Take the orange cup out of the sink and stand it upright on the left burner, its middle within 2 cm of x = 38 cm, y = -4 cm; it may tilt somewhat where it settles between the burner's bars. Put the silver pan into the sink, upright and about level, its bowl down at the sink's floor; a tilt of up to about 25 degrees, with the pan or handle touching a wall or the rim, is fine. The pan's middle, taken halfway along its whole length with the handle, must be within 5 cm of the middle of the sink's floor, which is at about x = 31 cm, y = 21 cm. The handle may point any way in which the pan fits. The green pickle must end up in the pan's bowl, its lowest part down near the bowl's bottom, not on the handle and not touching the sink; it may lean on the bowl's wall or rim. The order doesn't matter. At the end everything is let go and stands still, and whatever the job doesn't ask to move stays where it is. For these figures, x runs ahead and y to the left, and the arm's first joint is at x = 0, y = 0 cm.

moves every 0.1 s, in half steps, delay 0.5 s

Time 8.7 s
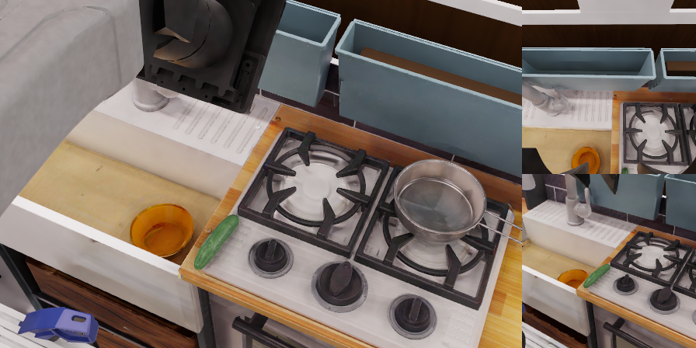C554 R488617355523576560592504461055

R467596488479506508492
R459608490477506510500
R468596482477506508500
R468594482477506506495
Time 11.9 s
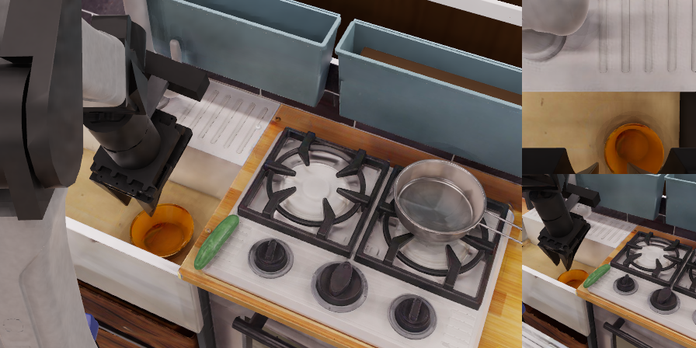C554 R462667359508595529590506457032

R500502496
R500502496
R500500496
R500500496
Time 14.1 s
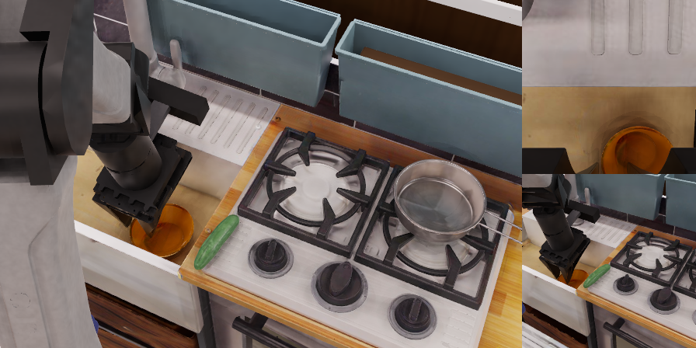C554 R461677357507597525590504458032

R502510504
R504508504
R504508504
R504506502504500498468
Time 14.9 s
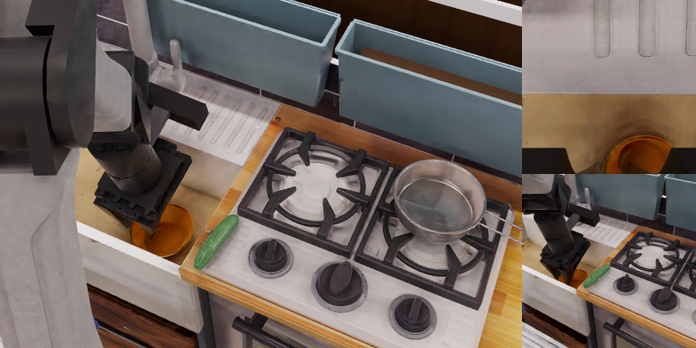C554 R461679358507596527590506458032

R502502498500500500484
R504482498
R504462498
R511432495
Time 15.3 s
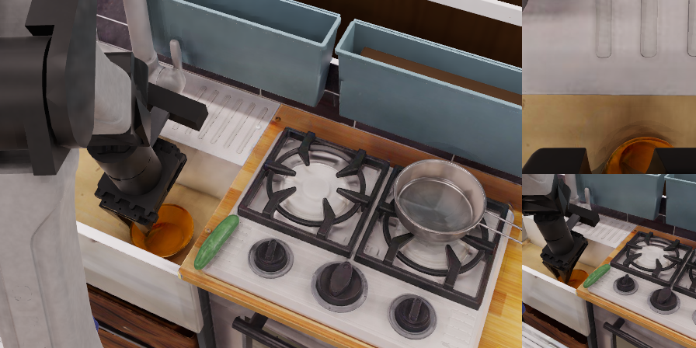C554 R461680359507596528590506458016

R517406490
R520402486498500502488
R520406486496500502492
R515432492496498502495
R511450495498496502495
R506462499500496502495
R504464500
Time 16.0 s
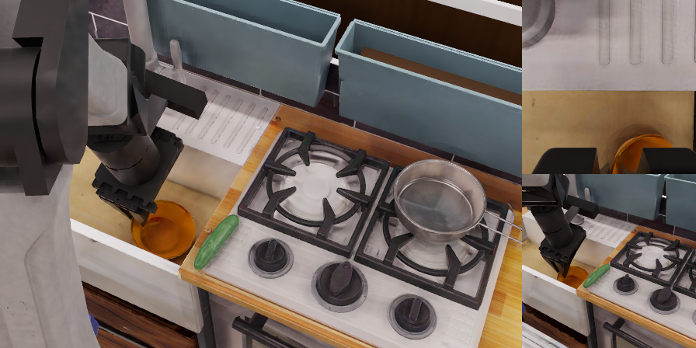C554 R462671358508595530590506457005

R505464507
R505464509504496500495
R505468513506496501495
R503476512506496501495
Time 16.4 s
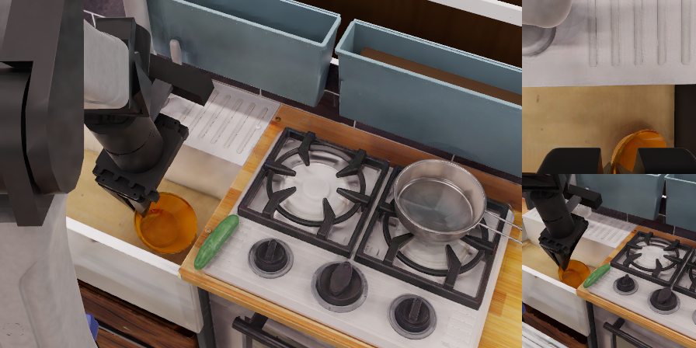C554 R463667356508596527590505456005

R500490504
hold
R500504496
hold
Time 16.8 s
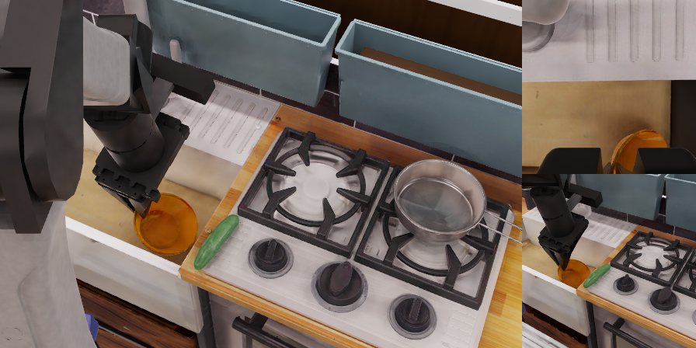C554 R464664357507596528590506457005

hold
hold
hold
hold
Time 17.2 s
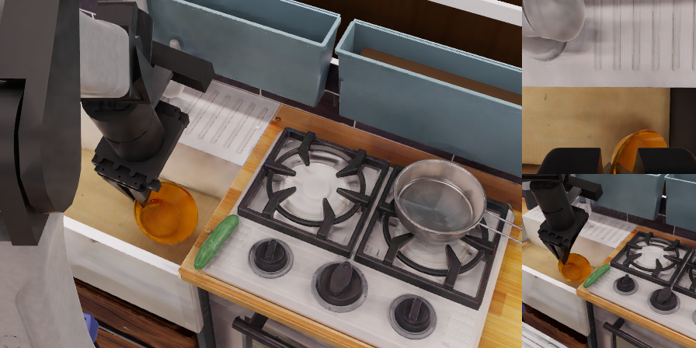C554 R464662357507595529591507458005

hold
R500476500
R500450500
R506406501500498496495
R514372503503496494495
R538376498500484486495
R564400485494476477495
R584448469487466470495
R595478460482460464495
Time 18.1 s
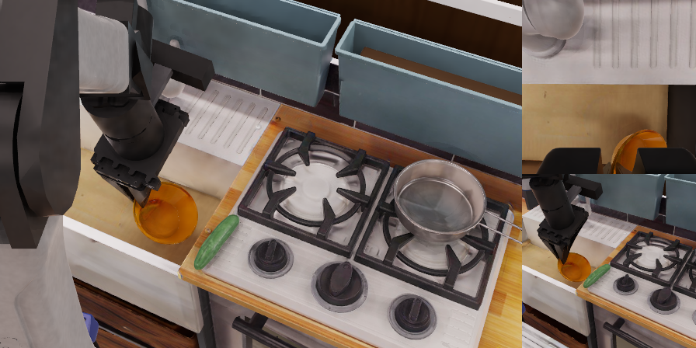C554 R464658357506596528591506458005

R572492467485468470495
R575492478489466467495
R582490487494462463495
R568490489497472470495
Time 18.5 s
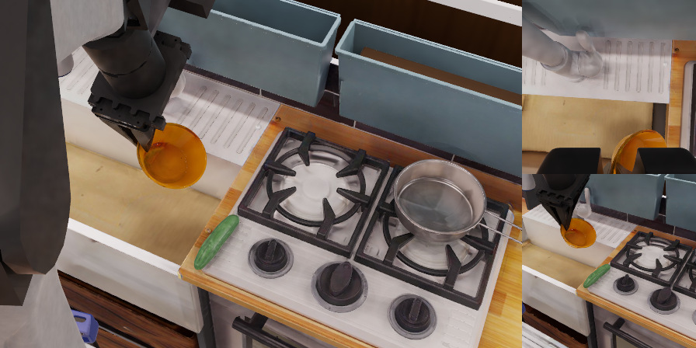C554 R469640361508593535594505465005

R579492490498470466495
R585496493500464464495
R571500496499472470495
R579502496499470468495
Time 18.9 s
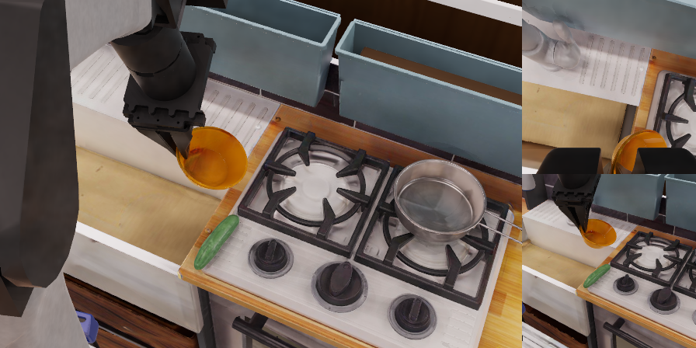C554 R481639357514594530598491484005

R578502500500468466495
R568504499501470468495
R562512499501478472495
R550518503503482476495
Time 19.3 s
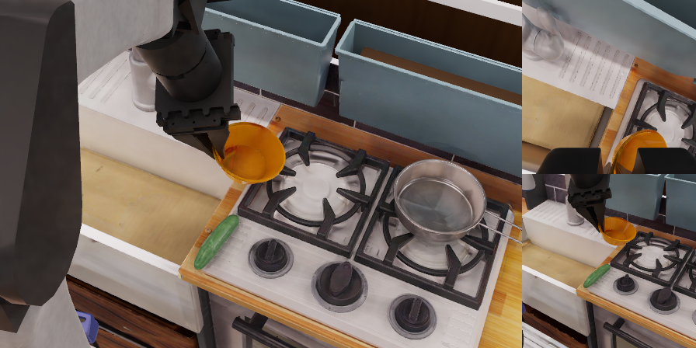C554 R490638356519593532598481497005

R544522505502486478495
R536518504502490482495
R528520503501494486495
R522522504501498488495
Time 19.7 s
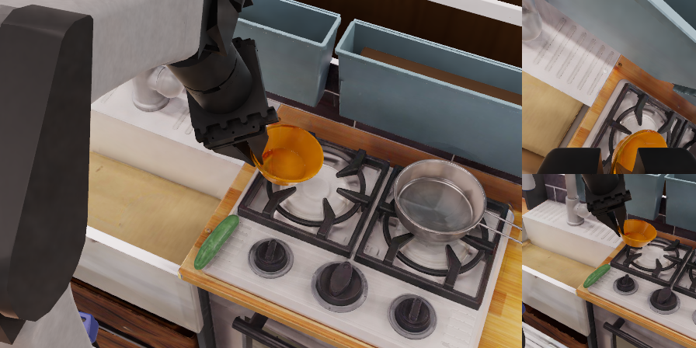C554 R500639355524591534595471511005

R518528500501500490495
R516534498499500492495
R517536494497502494495
R515538496497502494495
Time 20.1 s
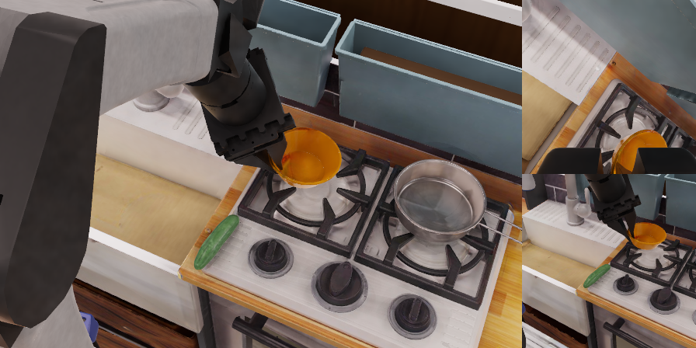C554 R504641355526589537592466517005

R513538495496502496495
R509534493494502495495
R509530493494502495495
R507526493494502495495
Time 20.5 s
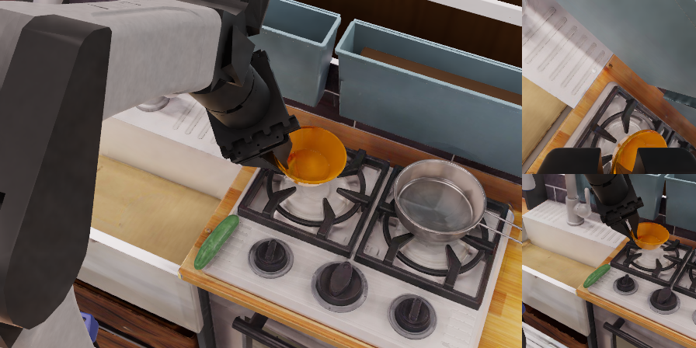C554 R506643356528588539591463518005

R507526493494502495495
R505526490494502495495
R505524490494502495495
R505512492
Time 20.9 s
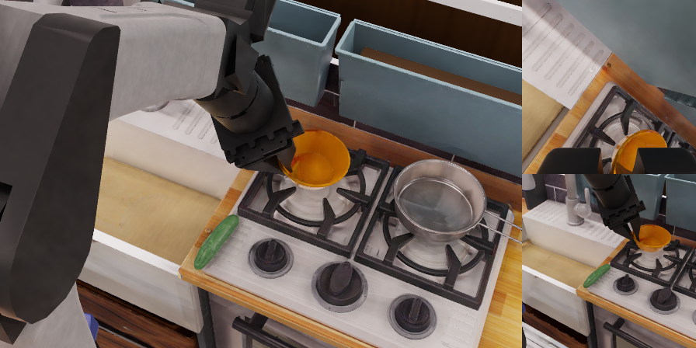C554 R507644356528587540591463518005

R504502500
hold
hold
hold
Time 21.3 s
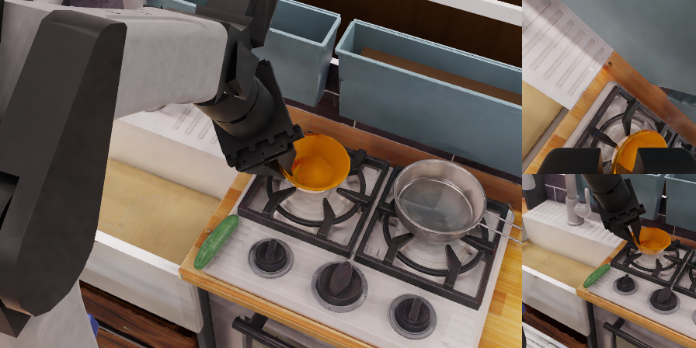C554 R507646356529588539591462518005

hold
hold
R500502498500500502514
R500500500500500502514
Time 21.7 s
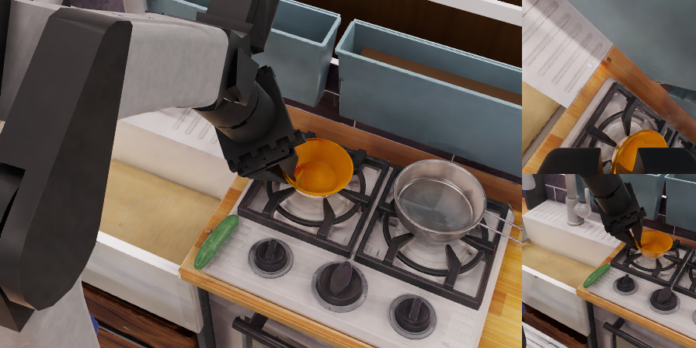C554 R508647355531587538590461518005

R498500500500500502514
hold
hold
hold
R488478499
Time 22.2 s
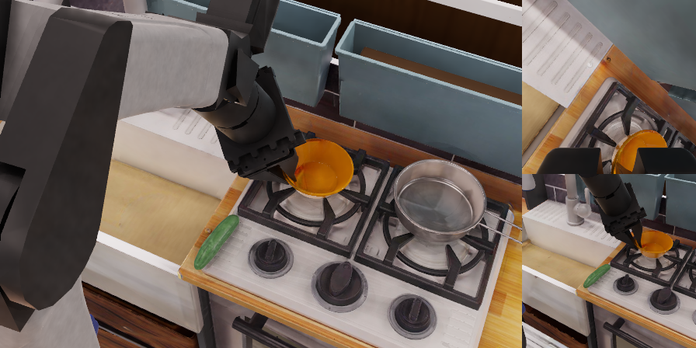C554 R508647355531587538590461518021

R478456496
R471442491502504504516
R465424490508510505516
R463428486519522508509
R464444478527534513500
R465468468528542517500
R461494456526544523500
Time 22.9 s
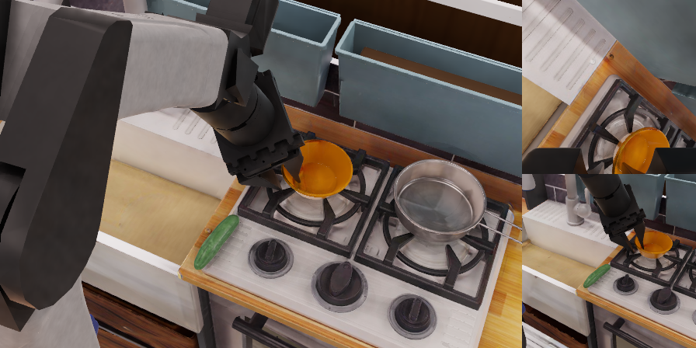C554 R506647353529589535591463520026

R460504458525544525500
R461500468530544523500
R464492480536546524500
R463490486540546522500
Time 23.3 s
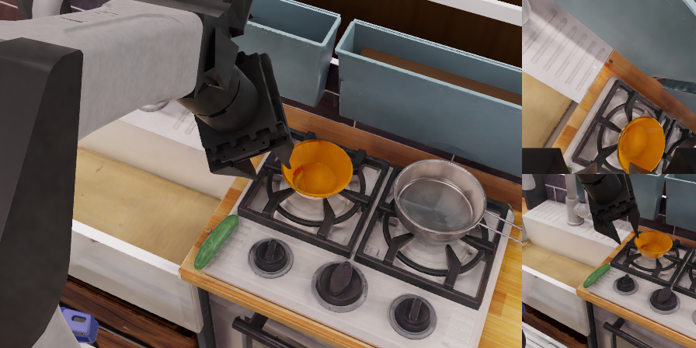C554 R502640352530586540594465506036

R472486497532534518500
R474488499530530517500
R476488501529528515500
R474492495527526515500
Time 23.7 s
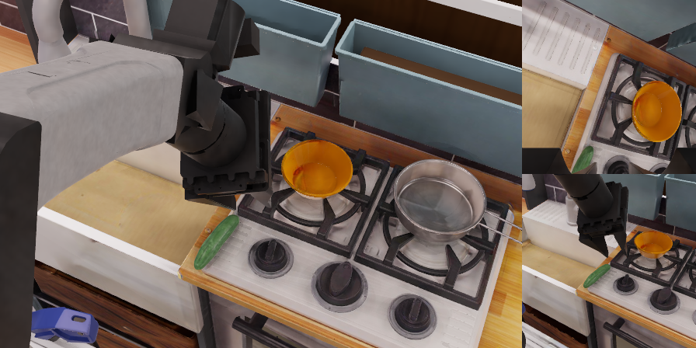C554 R497643343529587539596474487036

R478490500523520513500
R481488504521518512500
R481486506521516510500
R480488502521516510500
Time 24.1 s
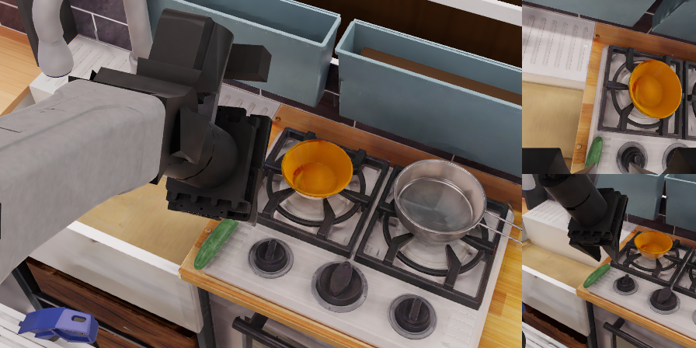C554 R493644339531585544593484466036

R480490500521516510500
R480490500521518510500
R483488504519514508500
R489486509515510506500
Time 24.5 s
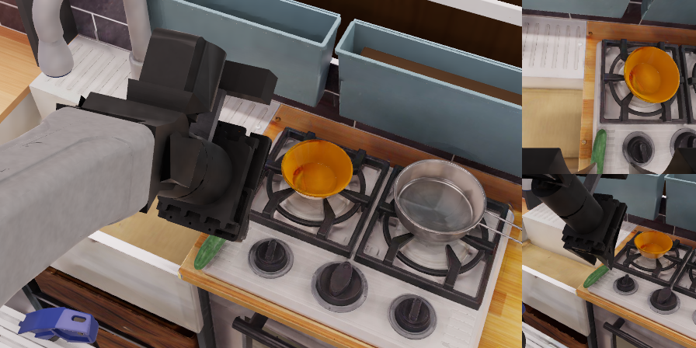C554 R491645337531584545590489458036

R493486511514506503500
R495486512512504503500
R495486510510502501500
R495486510510502501500
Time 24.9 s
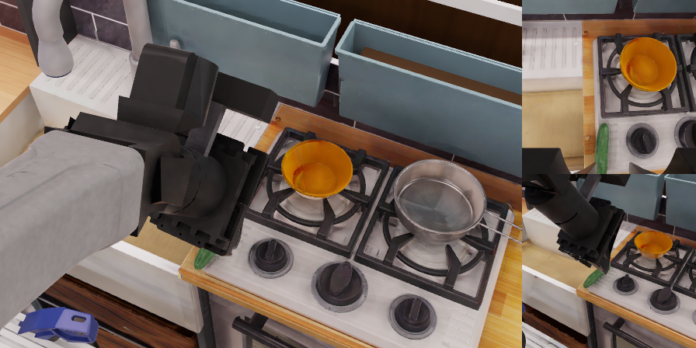C554 R489645335531583547587496450036

R495488510508502501500
R497494506506502501500
hold
hold
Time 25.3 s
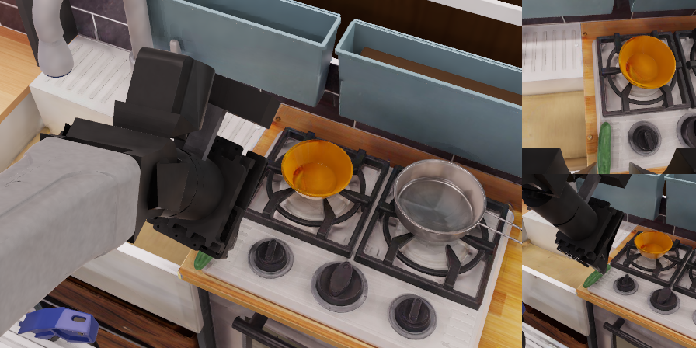C554 R489645335531582548586497449036

hold
hold
hold
R502516504
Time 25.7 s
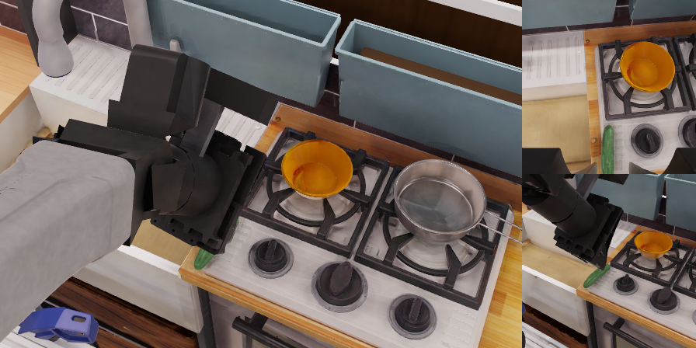C554 R488644337532580551585499448036

R503532508500502500500
R503546506
R503554506
R503546506
R503536508
R505522511
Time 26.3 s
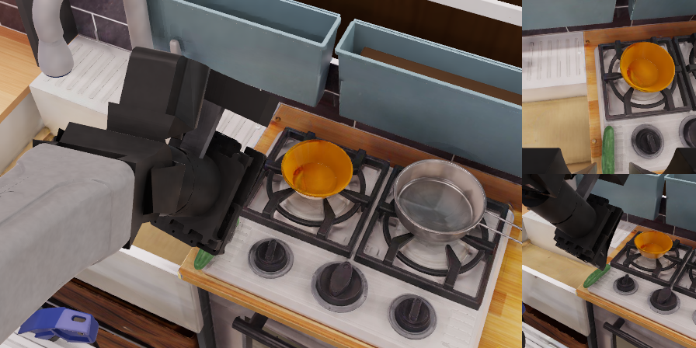C554 R488645337532579552585500447036

R505518509
R503514506
R502512502
R502512500
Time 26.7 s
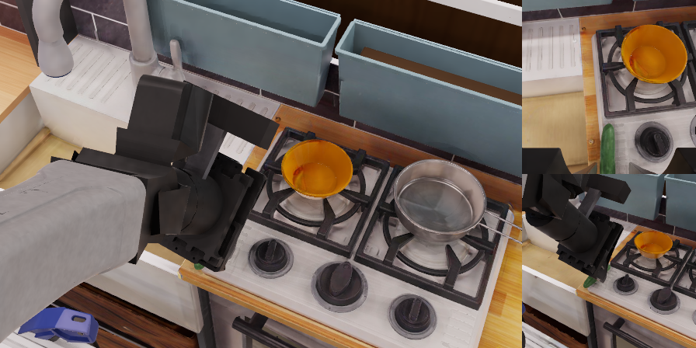C554 R488652336531581550585500447036

R500512498
R500512496
R501514494494502501500
R501510494496502502464
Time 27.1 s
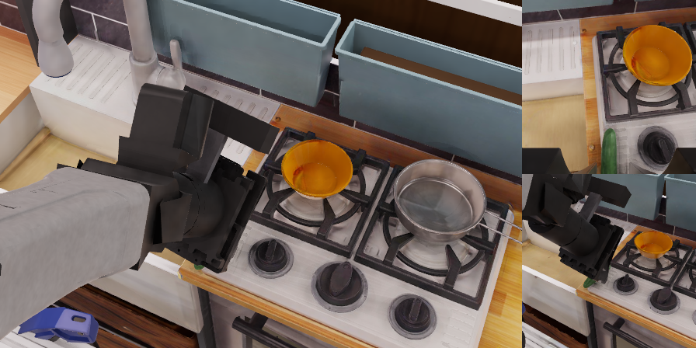C554 R488653338532579552585500447036

R500506496496502500464
R498506498498502502478
R498506498498500502485
R498504498498500502485
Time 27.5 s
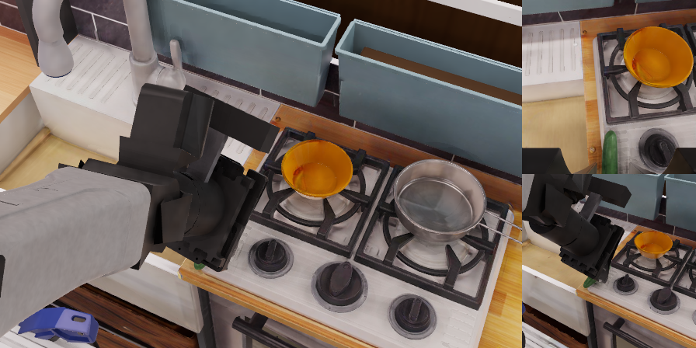C554 R488654338532579552585500447036

R498504498498500502485
R500488498
R500474498
R502452498
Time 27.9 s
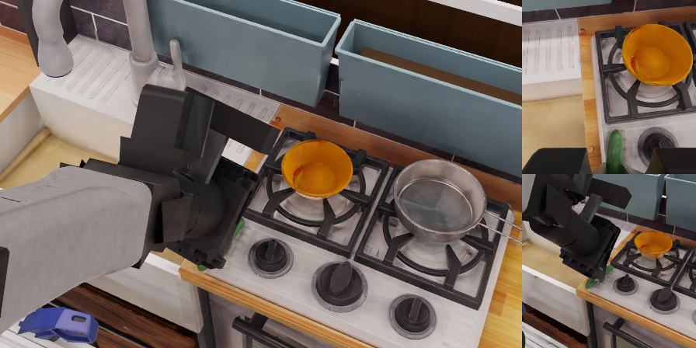C554 R489654338533579551584500446016

R504432500
R507420507
R509420507
R504446498
R503468490
R501480490
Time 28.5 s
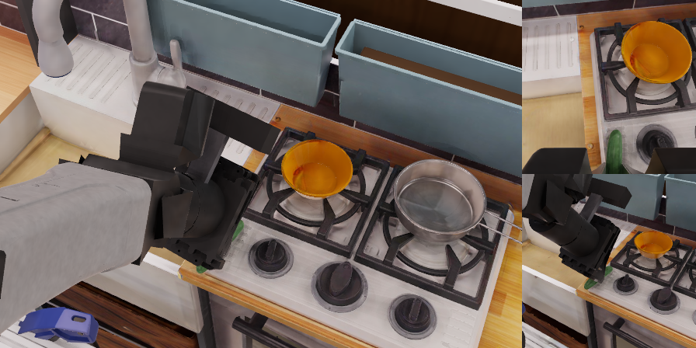C554 R488652337532581549584499446016

R503478494
R502476498
R504474502
R504476504
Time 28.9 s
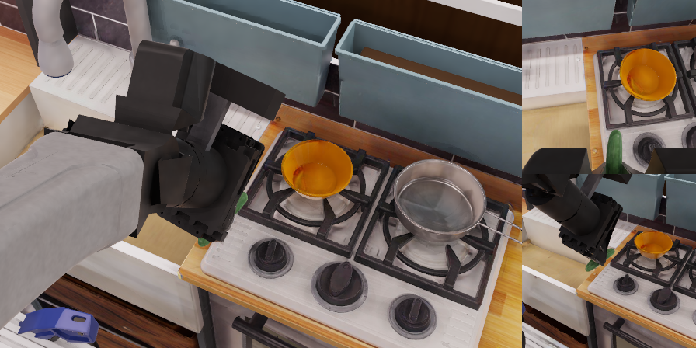C554 R489644339533579551584500446016

R502482504
R500492502
hold
hold
